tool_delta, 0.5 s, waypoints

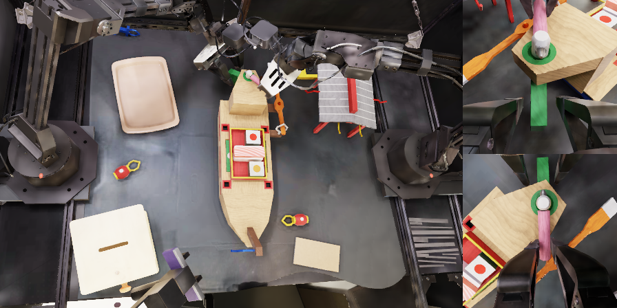R 211 715 430, -24 96 17, 61 1 79, 12. L 149 777 480, 60 64 -48, -63 0 -78, 34. Camera 861, 17 93 32, 98 -18 0

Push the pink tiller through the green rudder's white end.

R500500500500500500488 L494500477500499499501
